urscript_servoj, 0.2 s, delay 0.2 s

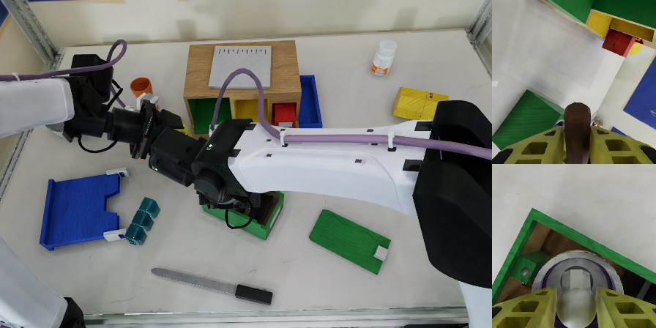R joints 63 121 94 -52 22 62, 258 63 62, 41 -1 -91, -1 -100 0, 25. L joints -2 104 64 -34 56 -36, 350 151 107, 12 -83 -54, 39 -46 80, 15. Camera -41 14 619, 54 4 -84, -1 -100 -5
servoj([1.1014, 2.1116, 1.6321, -0.9012, 0.3784, 1.0782]) # right
rq_move(186) # right
servoj([-0.0301, 1.8066, 1.1139, -0.6000, 0.9843, -0.6363]) # left
rq_move(213) # left

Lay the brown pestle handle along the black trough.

servoj([1.1014, 2.1116, 1.6307, -0.8927, 0.3807, 1.0804]) # right
rq_move(255) # right
rq_move(255) # left
